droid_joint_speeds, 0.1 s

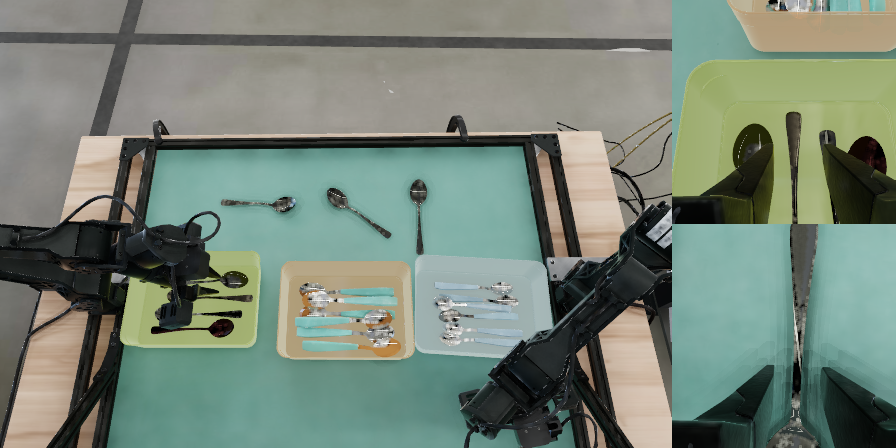R joints 43 92 46 -40 -19 -55, -217 -317 24, -27 -20 -94, -19 97 -15, 24. L joints 3 46 25 -33 1 2, 7 234 98, 1 -59 -80, -100 -1 0, 26. Camera -290 -16 1016, 42 2 -91, 0 -100 -2

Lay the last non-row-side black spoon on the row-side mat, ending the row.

[0.00, 0.06, -0.05, 0.10, 0.00, 0.00, 0.69, 0.00, 0.00, 0.00, 0.00, 0.00, 0.00, 0.67]
